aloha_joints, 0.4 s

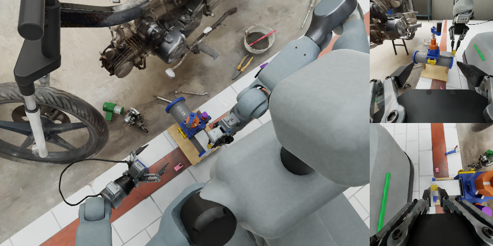R joints 4 50 -92 124 52 -36 7, 168 34 226, -5 49 -87, 100 6 -3, 18. L joints 109 -18 -28 -97 -42 -34 49, 237 225 299, 24 -91 -35, -96 -27 2, 100. Camera 48 229 1376, 21 -13 -97, -53 -84 0
[1.903, -0.319, -0.488, -1.696, -0.730, -0.596, 0.857, 0.99, 0.076, 0.878, -1.612, 2.168, 0.912, -0.633, 0.116, 0.18]

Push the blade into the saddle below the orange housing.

[1.903, -0.319, -0.488, -1.696, -0.730, -0.596, 0.857, 1.00, 0.155, 0.917, -1.680, 2.150, 0.973, -0.574, 0.134, 0.00]
